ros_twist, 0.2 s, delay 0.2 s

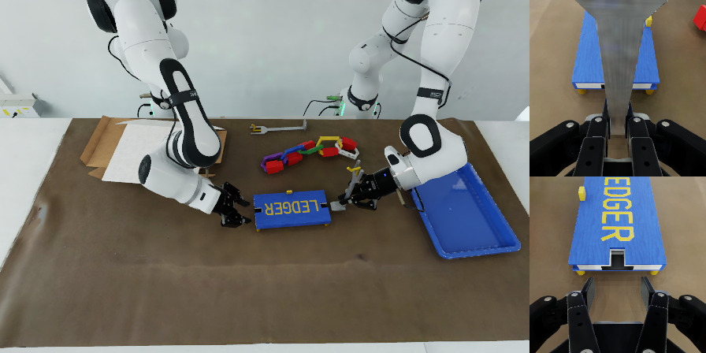R 575 -72 27, -5 70 -71, 100 7 1, 56. L 550 225 59, 6 -78 -62, -100 -8 0, 15. Camera 1041 -46 876, -58 3 -82, 2 100 2

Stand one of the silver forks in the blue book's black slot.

right_twist: {linear: {x: 0.000, y: 0.000, z: 0.000}, angular: {x: 0.00, y: 0.00, z: 0.00}}
right_gripper: {position: 0.056}
left_twist: {linear: {x: 0.001, y: -0.003, z: 0.002}, angular: {x: 0.00, y: 0.00, z: 0.00}}
left_gripper: {position: 0.000}
